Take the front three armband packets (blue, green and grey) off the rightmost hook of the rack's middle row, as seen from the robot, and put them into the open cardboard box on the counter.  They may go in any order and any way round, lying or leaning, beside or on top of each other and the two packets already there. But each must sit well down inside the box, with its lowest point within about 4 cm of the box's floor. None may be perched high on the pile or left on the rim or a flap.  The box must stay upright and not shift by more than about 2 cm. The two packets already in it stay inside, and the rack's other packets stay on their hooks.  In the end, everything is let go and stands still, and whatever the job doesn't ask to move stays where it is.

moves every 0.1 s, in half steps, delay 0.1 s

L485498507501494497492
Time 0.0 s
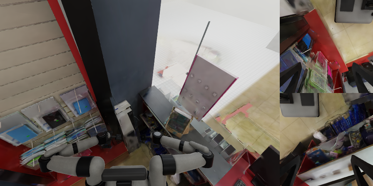C549 R528769348501600499498501600089e584682297 L435769347499600501504501400089e383680291

L472500508500488493492
L436498526502472489495
L409500532502460485500
L383500543505452482500e495466463
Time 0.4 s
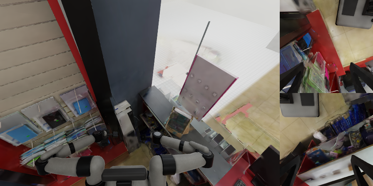C549 R528769348501600499498501600089e584682297 L424767353506600504521502402081e382677287

L375500549504448481500e497472473
L377496568504454483500
L393490589506466487500
L422500590502482489500
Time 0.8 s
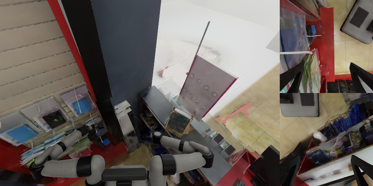C549 R528769348501600499498501600089e584682297 L397765367513598512552503414081e381676286

L449510591499494491500
L469514581497500495500
L478510571
L489508547500504496500
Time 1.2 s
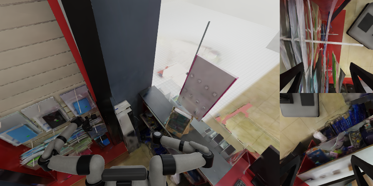C549 R528769348501600499498501600089e584682297 L386765384515598512555502417081e382683295

L496508531
L500508512
L505506504
L507504500
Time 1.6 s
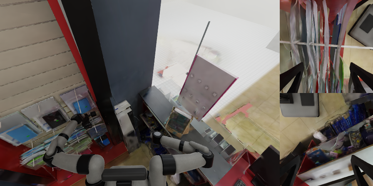C549 R528769348501600499498501600089e584682297 L385766388516598512555501416081e384686299

L506504498
L504504500
L504504500
L504504500
L504504500
L504504500
L504502500
hold
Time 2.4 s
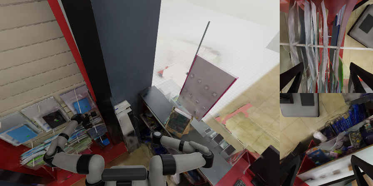C549 R528769348501600499498501600089e584682297 L386766388517598512554501416081e384686299

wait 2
L503502498
L508502497
L510502496
L508502495
L508502497
L510504496
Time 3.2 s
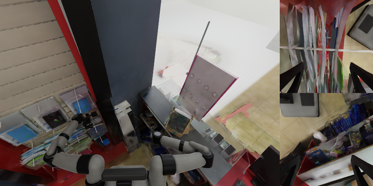C549 R528769348501600499498501600089e584682297 L387766388517598512553501415081e384686299

L511504495
L510504494
L505508492
L503512493
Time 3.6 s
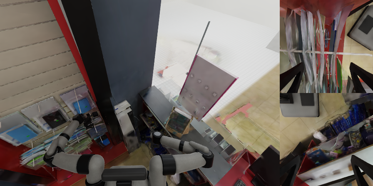C549 R528769348501600499498501600089e584682297 L389766388518598513553502415081e384686299

L503514493
L503514493
L503514493
L501514494
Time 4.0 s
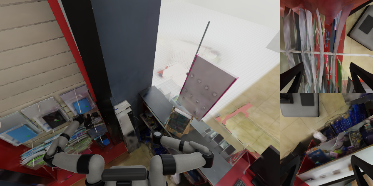C549 R528769348501600499498501600089e584682297 L389767388517598513553502415081e384687299

L501518494
L501516494
L502516496
L501516497
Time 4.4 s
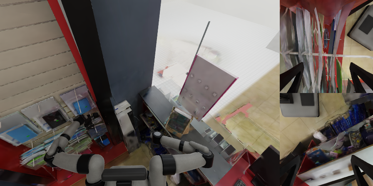C549 R528769348501600499498501600089e584682297 L390769388517598512553501415081e384688299

L501516497
L500514496
L501514497
L501516497
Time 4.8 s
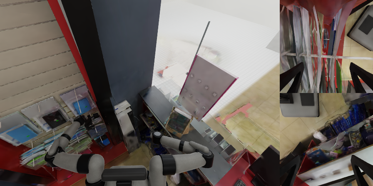C549 R528769348501600499498501600089e584682297 L390771387517598512554501416081e384688299

L501518497
L501516497
L500500500
L500500500
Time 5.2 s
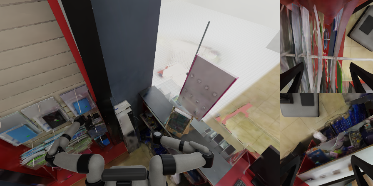C549 R528769348501600499498501600089e584682297 L390772388517598513554501416081e384689300

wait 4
L499490498
L499480498
L502480492
L503482486
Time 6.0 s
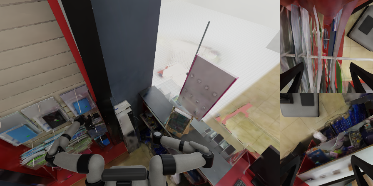C549 R528769348501600499498501600089e584682297 L390770388518598512553501415081e384688299

L500490488
L497496492
L497500495
L497500495
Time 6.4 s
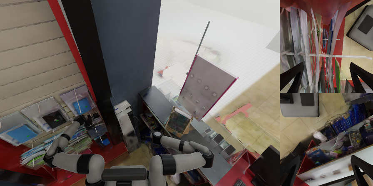C549 R528769348501600499498501600089e584682297 L390769386518598512553500415081e384687298

L498500497
L498498497
L498498497
L498498497
L498500497
L497500495
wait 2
L501504497
L502508499
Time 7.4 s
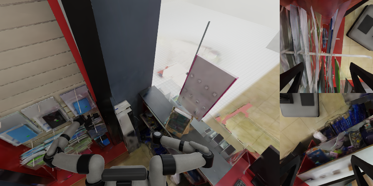C549 R528769348501600499498501600089e584682297 L390769386518598512553500415081e383687298

L499512498
L500510500
L498510501
L500512500
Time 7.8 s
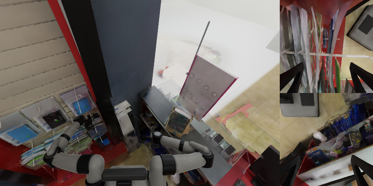C549 R528769348501600499498501600089e584682297 L390770386517598512554501416081e383687298

L500516500
L501514502
L501514502
L501512502
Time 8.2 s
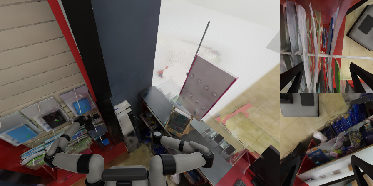C549 R528769348501600499498501600089e584682297 L390772386517598512554501416081e384688299

L501514502
L501516502
L500500500
L500500500
